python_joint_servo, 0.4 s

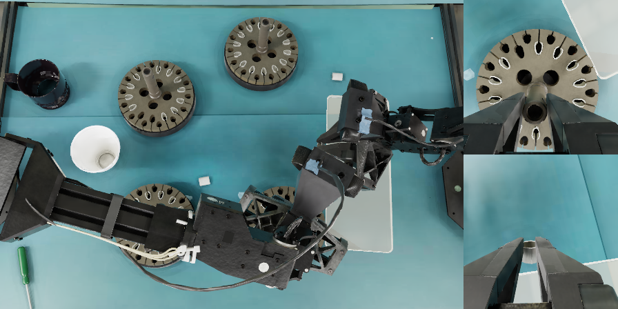R joints -13 -13 62 8 0 -10, 71 -155 68, 15 63 -76, 98 -20 3, 8. L joints -14 39 -30 24 75 -79, -56 -92 113, 37 -21 -91, -51 -86 -1, 15. Camera -157 6 797, 28 -1 -96, 0 -100 1
right.servo_j([-0.220, -0.223, 1.087, 0.138, 0.000, -0.174])
right.gripper.move(0.008)
left.servo_j([-0.249, 0.675, -0.521, 0.426, 1.309, -1.370])
left.gripper.move(0.015)

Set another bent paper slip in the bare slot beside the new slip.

right.servo_j([0.019, -0.144, 1.187, 0.230, -0.515, -0.122])
right.gripper.move(0.000)
left.gripper.move(0.000)
